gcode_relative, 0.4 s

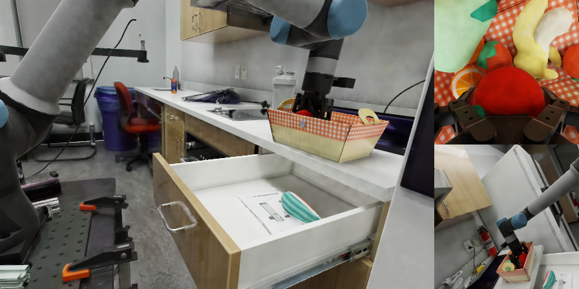R 714 62 252, -9 3 -100, -16 -99 -2, 85. Camera 223 -466 388, 37 89 -27, 93 -37 5

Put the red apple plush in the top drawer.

G91 G1 X-0.3 Y0.2 Z0.3
